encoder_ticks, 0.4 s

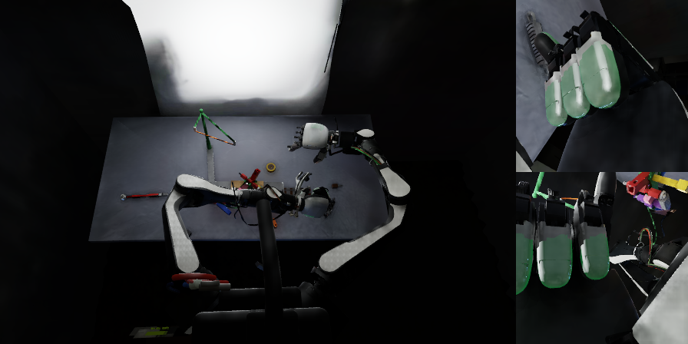R joints -32 -64 101 -72 72 -3, 482 -181 169, -33 38 -87, -31 -91 -28, 84, tips 25 124 70, 31 15 81, 15 70 -3, 30 67 -19, 44 66 -31. L joints 25 -108 69 92 -10 55, 341 -232 94, 70 -32 -64, -42 -91 0, 47, tips 6 -111 87, 5 -38 91, 16 -80 19, 36 -79 13, 54 -79 7. Camera -132 25 1203, 46 -3 -89, -1 -100 2
1681,1321,3196,1223,2862,2009,84,25,124,70,31,15,81,15,70,-3,30,67,-19,44,66,-31,2337,815,2829,3094,1937,2679,47,6,-111,87,5,-38,91,16,-80,19,36,-79,13,54,-79,7

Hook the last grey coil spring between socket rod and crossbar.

1685,1320,3197,1223,2864,2011,90,25,124,70,31,15,81,15,70,-3,30,67,-19,44,66,-31,2369,607,3067,3049,1873,2766,44,6,-111,87,5,-38,91,16,-80,19,36,-79,13,54,-79,7
